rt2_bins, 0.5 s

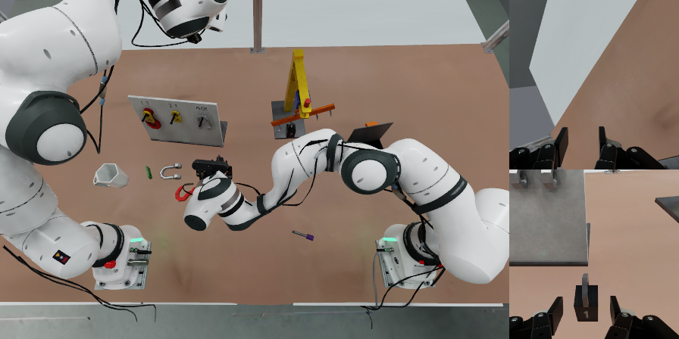R 318 174 38, 79 -9 -61, -11 -99 0, 57. L 704 284 347, 51 50 -70, -51 -49 -71, 38. Camera -53 19 935, 36 1 -93, -1 -100 -1

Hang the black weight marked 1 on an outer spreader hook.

0 133 127 124 128 128 128 92 128 128 128 128 128 128 147
